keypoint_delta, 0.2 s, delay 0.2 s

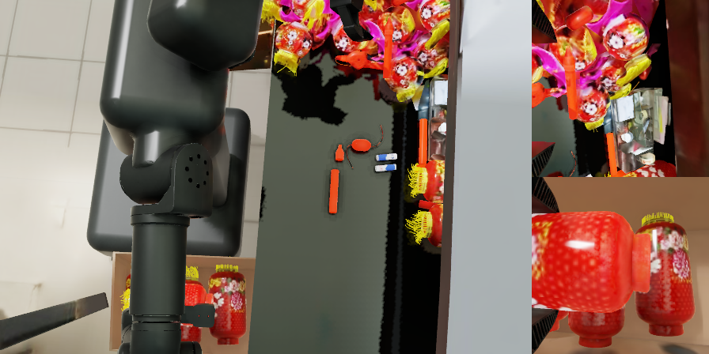R -231 1641 106, 2 98 20, -4 20 -98, 87. L 243 1332 702, 60 79 -14, -22 -1 -98, 94. Camera 1554, 0 97 25, 100 0 0

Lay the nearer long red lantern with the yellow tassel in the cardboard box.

R496537499496505475499494526
